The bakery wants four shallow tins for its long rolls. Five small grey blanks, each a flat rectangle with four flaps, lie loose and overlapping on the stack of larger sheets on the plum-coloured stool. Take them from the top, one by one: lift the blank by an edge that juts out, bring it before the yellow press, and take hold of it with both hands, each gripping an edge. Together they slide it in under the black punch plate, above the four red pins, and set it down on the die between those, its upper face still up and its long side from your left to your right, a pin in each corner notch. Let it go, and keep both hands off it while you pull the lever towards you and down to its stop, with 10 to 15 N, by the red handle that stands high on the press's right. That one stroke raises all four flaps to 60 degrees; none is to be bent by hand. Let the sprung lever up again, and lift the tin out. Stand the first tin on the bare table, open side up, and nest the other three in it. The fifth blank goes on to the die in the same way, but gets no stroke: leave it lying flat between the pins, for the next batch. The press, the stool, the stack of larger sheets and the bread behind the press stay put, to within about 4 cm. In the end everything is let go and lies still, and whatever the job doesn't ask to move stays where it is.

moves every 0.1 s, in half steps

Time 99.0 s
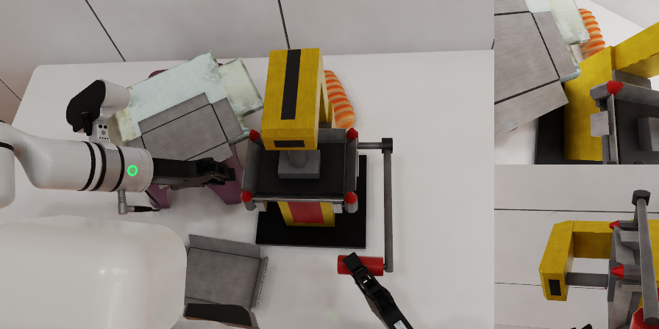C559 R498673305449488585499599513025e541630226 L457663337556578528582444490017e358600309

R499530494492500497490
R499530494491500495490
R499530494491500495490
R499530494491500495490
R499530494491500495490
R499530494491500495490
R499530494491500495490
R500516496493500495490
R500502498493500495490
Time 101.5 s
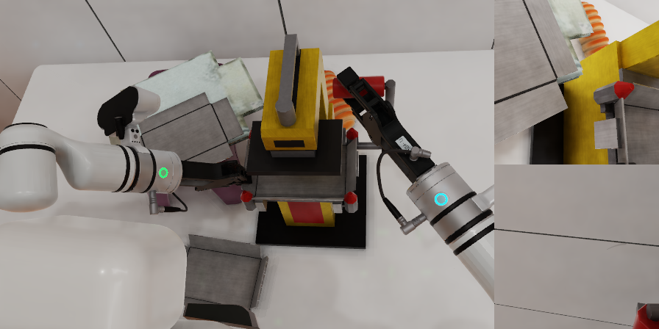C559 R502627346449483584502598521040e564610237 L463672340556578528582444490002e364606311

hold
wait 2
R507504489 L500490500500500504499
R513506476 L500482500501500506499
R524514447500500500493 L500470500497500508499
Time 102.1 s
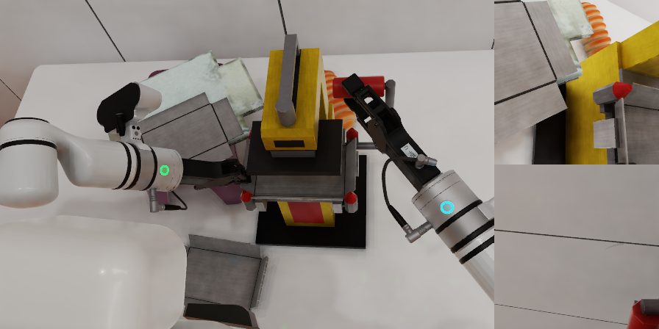C559 R504628342449483584502598521040e564609234 L463670340553580528584447491002e366604312

R533524424500498500493 L502460500493500509499
R517552405496498498495 L501458494485500506499
R496570396492498497500 L503458490478502503499
R479580392490498499500 L499470474478500501499
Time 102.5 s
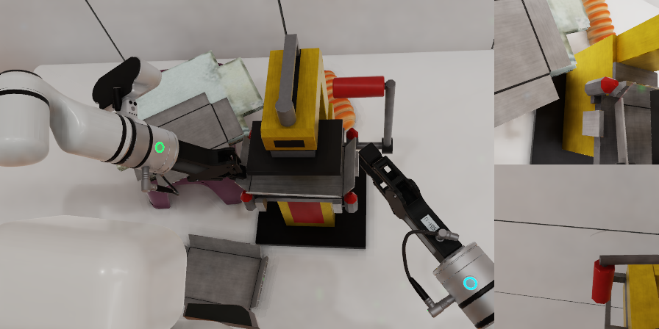C559 R506640323447487584503599517034e562607225 L463663337550585517587450497002e369596317

R479580394490498501500 L497478458478498501499
R477582394490496501500 L494484436480500502499
R475582394490496501500 L496480428484500500499
R477572404492498501500 L494482418486502500499
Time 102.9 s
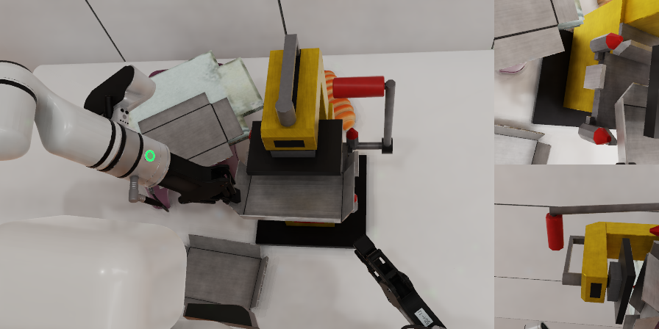C559 R501656301445493583502599510034e555612218 L461660324548587505587451505002e369593317

R480562416492498501500 L492484416486502502499
R487542443 L493488420492502501499
R490526465 L495490426e502514498
R494510485 L496494446e504516498
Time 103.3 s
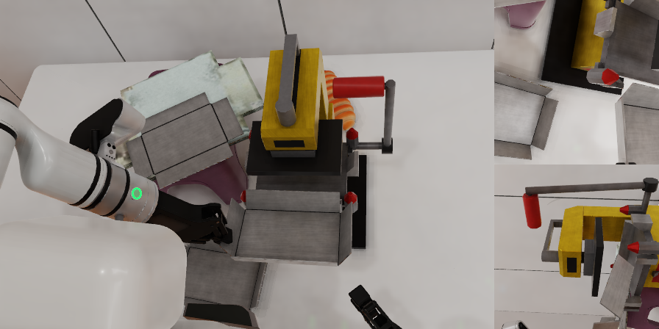C559 R499664291445495583502600507034e550616215 L460658311547588501588453508002e369593317

R497502494 L500496462
L502498482
L503498492
hold
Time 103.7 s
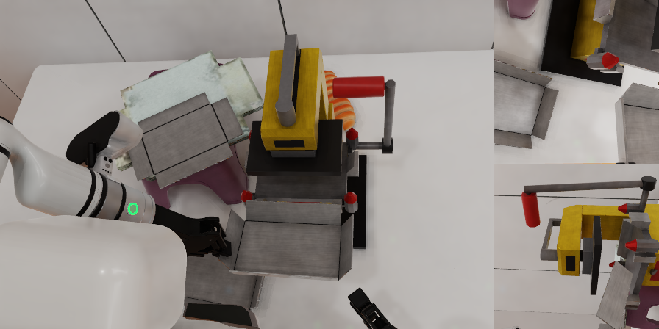C559 R499665290445495583502600507034e550617215 L459658306548588501588452507002e369595317

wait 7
L492510501
L484520502502500500499
L460546503504500500499
L444564505506502499499
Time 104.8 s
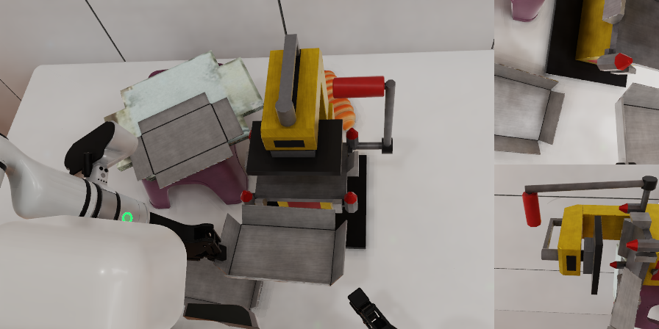C559 R499664290445495583502600507034e550617215 L457662306549587502587451504002e365598314

L424580505506502503499
L418584508510502501499
L407580513516502500499
L399574516520504502499
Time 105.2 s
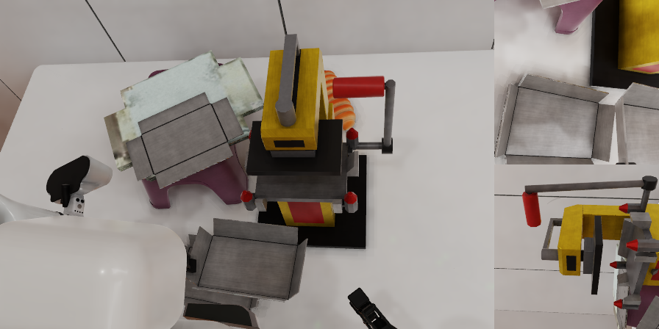C559 R499664290445495583502600507034e550617215 L439679309549587510587451493002e346604295

L399568518524506501499
L400568520524506501499
L426574519518502502499
L452576520510500503499
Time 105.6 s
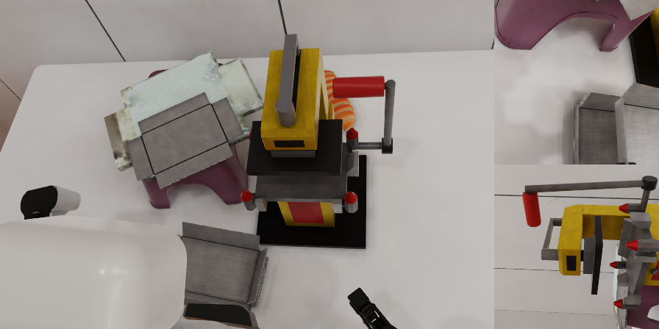C559 R499664290445495583502600507034e550617215 L423693313549585521587454481002e337602278

L483560512
L495544507502500500499
L500534502
L500530500
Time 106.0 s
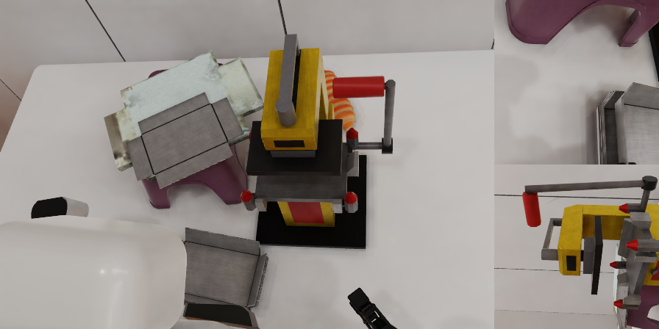C559 R499664290445495583502600507034e550617215 L422701314549584522587454480002e338606277

L500516500
L500506500
hold
hold
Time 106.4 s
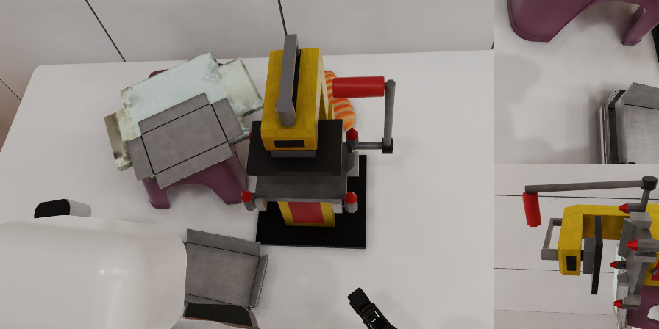C559 R499664290445495583502600507034e550617215 L422703314549584522587454480002e338607277

hold
L498502498500500500514
L498500498500500500513
L492488497500500500510
L485478494
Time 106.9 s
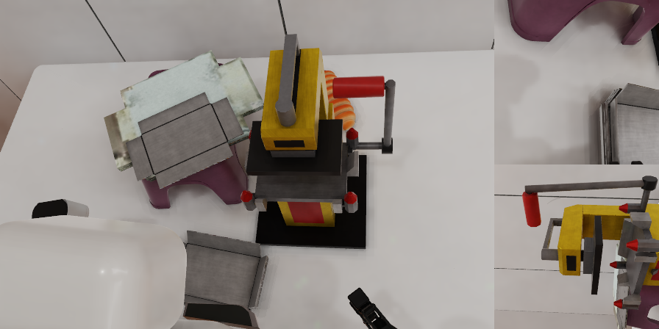C559 R499664290445495583502600507034e550617215 L421702314550584522587454480014e337606275

L484460500505490489509
L485446510508478479509
L495458523510468469506
L508472535513462460500
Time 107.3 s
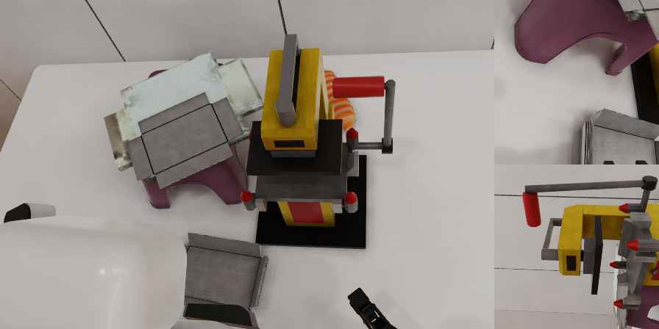C559 R499664290445495583502600507034e550617215 L420693316558575533581443488022e334602266

L515480539513458456500
L517478538515456456500
L519476538515458456500
L519478538513458454500
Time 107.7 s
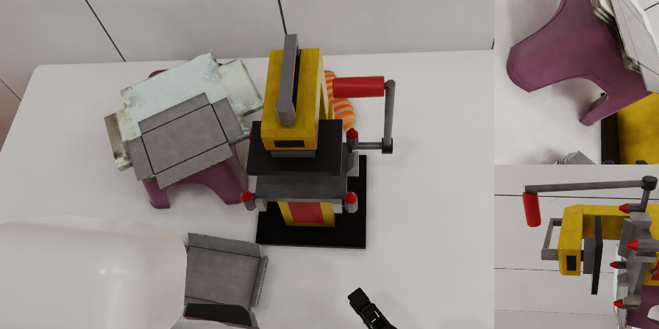C559 R499664290445495583502600507034e550617215 L424687326564547561558418503022e341614250

L519478540515458454500
L519478538515458454500e580576446
L521478538515460454500e593576453
L521478540515458456500
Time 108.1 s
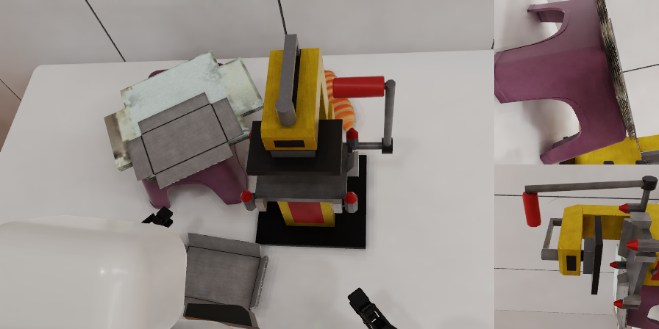C559 R499664290445495583502600507034e550617215 L428683334554520582527404505022e356628241

L521478538513460458500
L518478536513462460500
L513484527511474471500
L512490517506484481500
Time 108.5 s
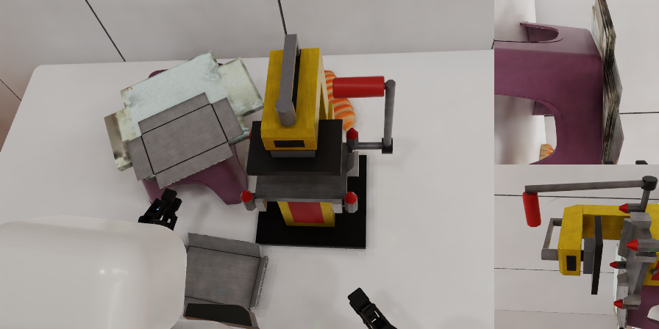C559 R499664290445495583502600507034e550617215 L431679340537502593503400501022e373638240

L505494509503492492500
L502498504
hold
hold
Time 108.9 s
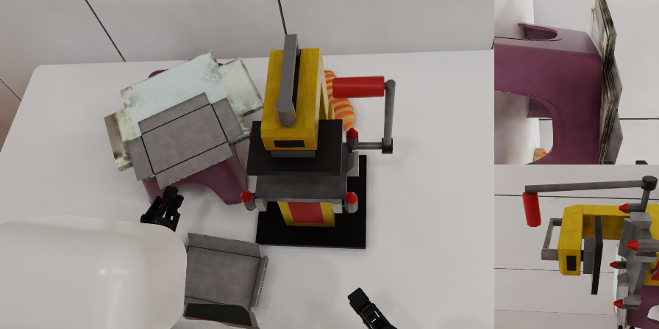C559 R499664290445495583502600507034e550617215 L431679341535500594500400500022e376639241

hold
L501500510
L506500519
L514502533
L517502544
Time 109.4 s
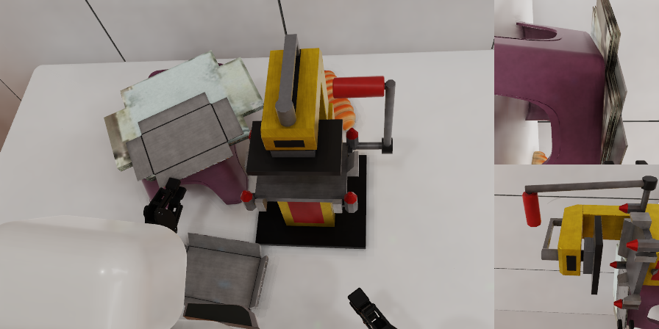C559 R499664290445495583502600507034e550617215 L432679344534500594500400500022e376640243

L517500538
L513498527
L507502511500502500478
L502502504500500500478
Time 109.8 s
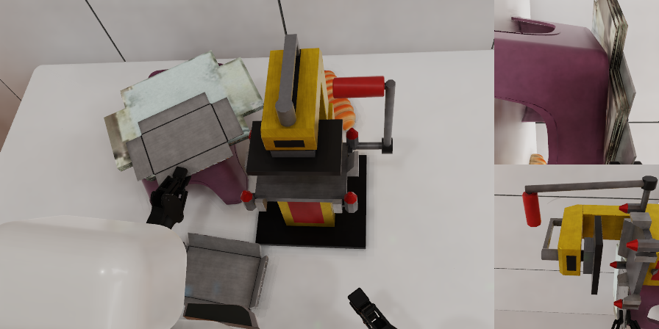C559 R499664290445495583502600507034e550617215 L434679350535500594500400500007e378641247

L500502500500500502488
Le491500507
Le491498507
hold
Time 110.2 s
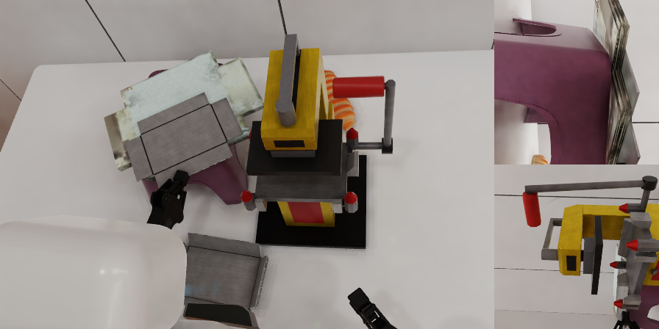C559 R499664290445495583502600507034e550617215 L434679350535500594501400500002e377641248

hold
hold
hold
L500486498
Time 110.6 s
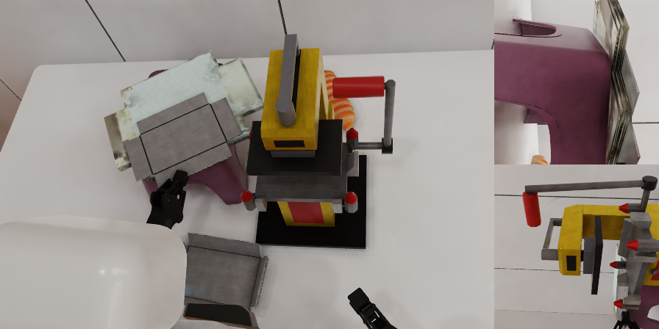C559 R499664290445495583502600507034e550617215 L434679350535500594501400500002e377641248

L499472494
L496446486
L493426479
L512432448500514498499
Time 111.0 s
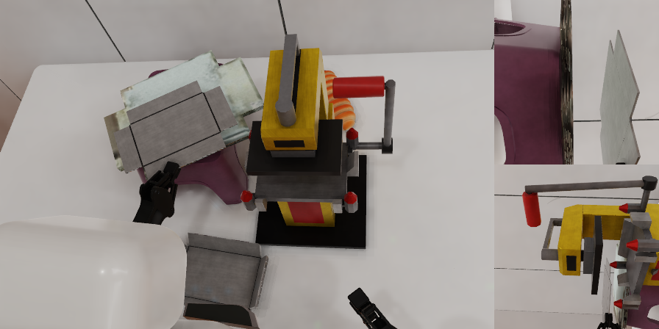C559 R499664290445495583502600507034e550617215 L434668348535499594501400499002e374638240

L533456420500526498499
L549490404500534502499
L553502401504536502499
R495500507 L556508399504538502499e468482506
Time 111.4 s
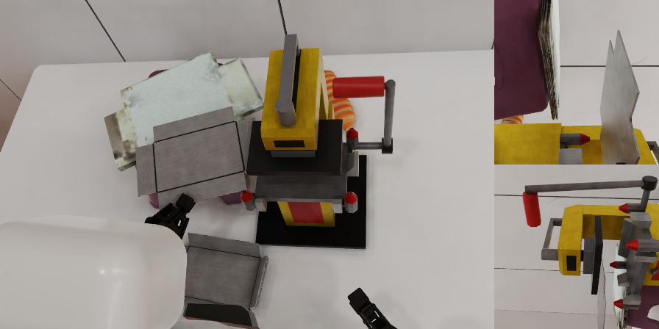C559 R498664291445495583501600507034e550617215 L445663328557498582499400498002e362632239

R489500513 L558508398504538502499e476486505
R479500525 L556508399504536504499
R470500534 L556508399504538502499
R466498538 L554504409504536502499
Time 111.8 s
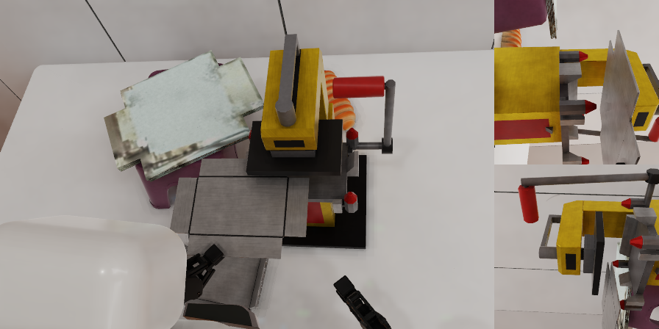C559 R494664295445495583502600507034e550617216 L457664307577496564499400495002e358630241

R468498538 L548506416504532502499
R475498529500500500483 L533504442504522500499e501502506
R482498520498500500483 L522504463502514500499e504502500
R491500511498500500489 L509500487
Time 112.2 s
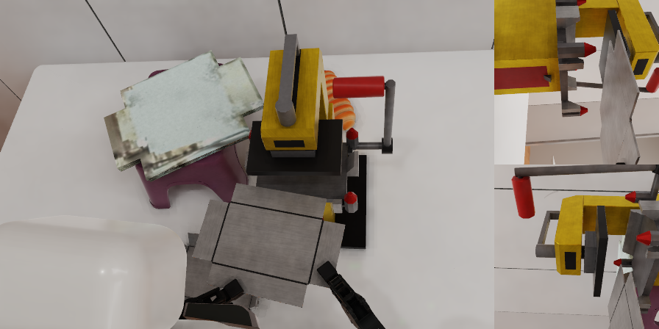C559 R489664300445495583502600507019e549619217 L463665297585495553499400493002e357630243

R499500506 L502500496
R502502502
hold
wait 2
R498502504500500500482
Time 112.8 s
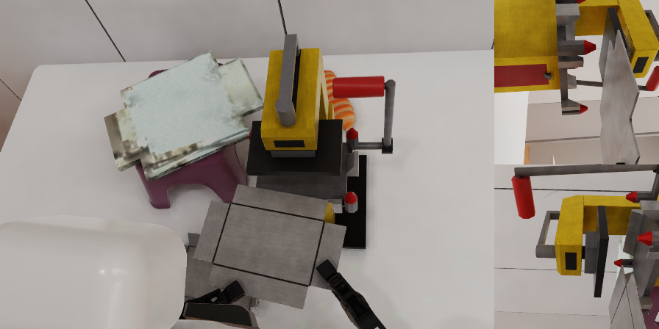C559 R489664301445495583502600507013e549619217 L463665297585495552498400493002e357630243

R497502506502500502482
R502502514502498502491 L505500507
R509498523500496500500 L510500517500496500499
R522494548500492500500 L525496537498492500499
